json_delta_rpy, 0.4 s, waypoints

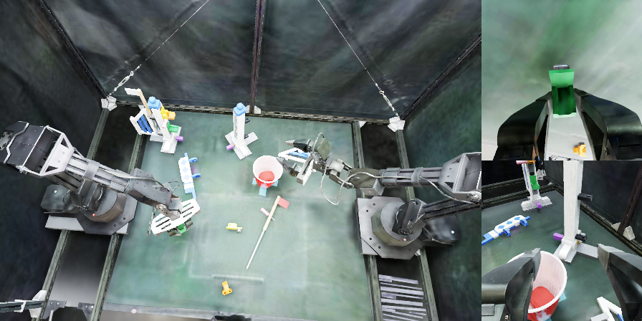R 184 -101 179, 44 87 -21, 89 -45 1, 60. L -69 203 46, -16 -10 -98, 58 -82 -1, 22. Camera -229 14 984, 42 2 -91, 8 -100 1

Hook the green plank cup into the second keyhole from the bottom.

{"right": {"position": {"x": 0.5, "y": -0.2, "z": -0.4}, "rotation": {"roll": -0.6, "pitch": 0.4, "yaw": -0.2}, "grip": 1.00}, "left": {"position": {"x": 1.0, "y": -3.4, "z": 8.0}, "rotation": {"roll": -0.2, "pitch": 0.0, "yaw": 0.9}, "grip": 0.00}}
